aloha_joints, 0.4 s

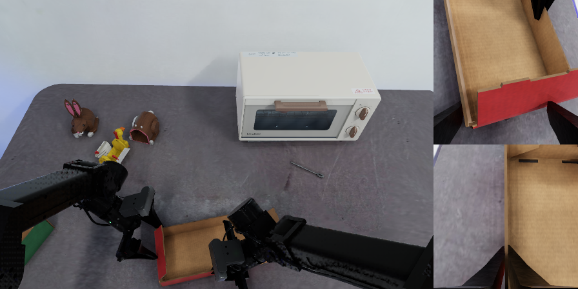R joints 43 95 48 -19 -27 -53, 196 -9 30, -8 59 -80, 98 19 4, 3. L joints -12 107 65 -56 44 81, 260 129 45, -26 -64 -72, -96 7 28, 78. Camera 3 -5 739, 62 -1 -79, -1 -100 1
[-0.212, 1.867, 1.127, -0.978, 0.764, 1.408, 0.89, 0.758, 1.658, 0.843, -0.336, -0.471, -0.933, 0.03]

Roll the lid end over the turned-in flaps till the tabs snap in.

[-0.253, 1.809, 1.061, -0.826, 0.779, 1.103, 0.87, 0.754, 1.662, 0.845, -0.315, -0.441, -0.920, 0.00]
